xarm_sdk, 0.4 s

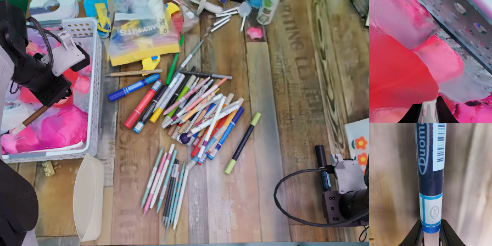R 140 -314 20, -2 0 -100, -11 -99 0, 16. L 482 232 75, 10 -18 -98, -80 -59 3, 12. Camera 157 8 723, 31 -5 -95, -15 -99 0
right.set_servo_cartesian([139.8, -314.4, 19.7, 179.9, 1.2, -6.3])
right.set_gripper_position(140)
left.set_servo_cartesian([481.9, 232.4, 74.9, 178.4, -11.6, -53.3])
left.set_gripper_position(107)

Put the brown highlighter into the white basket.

right.set_servo_cartesian([138.6, -313.3, 16.5, 180.4, 0.7, -4.8])
right.set_gripper_position(0)
left.set_servo_cartesian([482.7, 226.4, 79.5, 179.0, -13.6, -54.7])
left.set_gripper_position(0)
